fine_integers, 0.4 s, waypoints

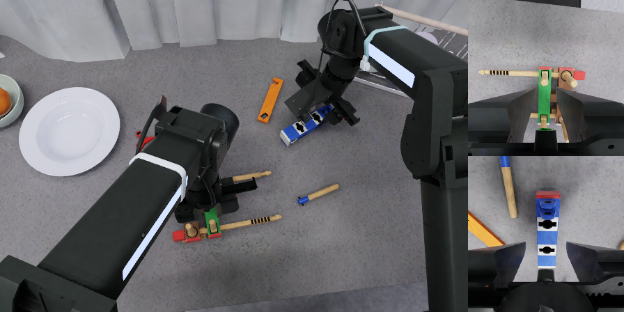R 474 -279 75, -4 16 -99, -96 -28 -1, 55. L 304 4 133, -18 1 -98, 7 100 -1, 27. Camera 157 6 756, 36 -11 -92, -29 -96 1
47372,-27908,7484,-24258,18134,1915,5515,30363,384,13301,-1037,-29580,-11,2712

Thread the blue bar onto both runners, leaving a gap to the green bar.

47193,-27801,6902,-24288,18188,2060,5620,30353,455,13353,-870,-29585,-29,2778
